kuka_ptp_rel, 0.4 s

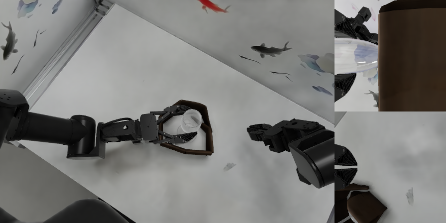R joints -71 -43 97 -88 121 -41 -20, 458 -132 138, 9 42 -90, -89 44 11, 4. L joints -20 43 -82 -75 -146 51 -6, 365 42 193, 64 -77 -1, 77 64 0, 60. Camera 171 10 963, 23 14 -96, 53 -85 0

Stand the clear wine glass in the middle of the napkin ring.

R: GRIP(3.3)
L: PTP_REL {A1 0.70, A2 -3.54, A3 0.30, A4 6.73, A5 1.00, A6 3.06, A7 2.39}
L: GRIP(50.1)
